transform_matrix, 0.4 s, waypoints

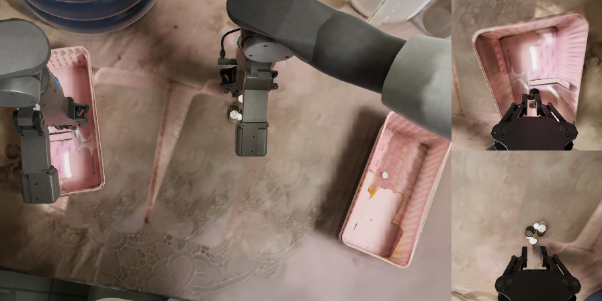R 417 -23 33, 0 0 -100, -18 98 0, 22. L 310 244 40, 0 0 -100, -18 98 0, 13. Camera 145 25 847, 20 -4 -98, 16 -98 8
right matrix: -0.984 -0.176 -0.005 0.417 -0.176 0.984 0.003 -0.023 0.004 0.004 -1.000 0.033; gripper: 0.022
left matrix: -0.985 -0.175 0.004 0.310 -0.175 0.985 -0.003 0.244 -0.004 -0.003 -1.000 0.040; gripper: 0.013

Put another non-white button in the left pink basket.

right matrix: -0.985 -0.173 -0.006 0.417 -0.173 0.985 0.001 -0.024 0.006 0.002 -1.000 0.012; gripper: 0.021
left matrix: -0.984 -0.179 -0.003 0.308 -0.179 0.984 0.000 0.244 0.003 0.000 -1.000 0.024; gripper: 0.033
